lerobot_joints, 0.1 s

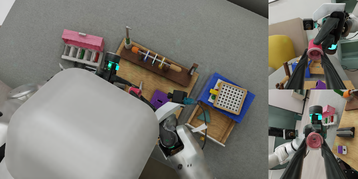R joints -30 -41 54 -30 103 -19 15, 223 -1 182, 36 88 -31, 25 -42 -87, 21. L joints -26 22 -43 22 3 -36 -63, 225 17 173, 13 -90 43, -96 -21 -16, 20. Camera 114 -53 1007, 14 8 -99, 49 -87 0
{"right_j1.pos": -30.1, "right_j2.pos": -41.4, "right_j3.pos": 53.9, "right_j4.pos": -29.8, "right_j5.pos": 103.1, "right_j6.pos": -18.7, "right_j7.pos": 14.5, "right_grip.pos": 50, "left_j1.pos": -26.4, "left_j2.pos": 21.9, "left_j3.pos": -43.0, "left_j4.pos": 22.4, "left_j5.pos": 2.7, "left_j6.pos": -35.6, "left_j7.pos": -62.8, "left_grip.pos": 48}

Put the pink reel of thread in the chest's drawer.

{"right_j1.pos": -30.1, "right_j2.pos": -41.4, "right_j3.pos": 54.0, "right_j4.pos": -29.8, "right_j5.pos": 103.1, "right_j6.pos": -18.7, "right_j7.pos": 14.6, "right_grip.pos": 0, "left_j1.pos": -26.1, "left_j2.pos": 22.2, "left_j3.pos": -42.9, "left_j4.pos": 21.6, "left_j5.pos": 2.6, "left_j6.pos": -35.7, "left_j7.pos": -61.9, "left_grip.pos": 85}
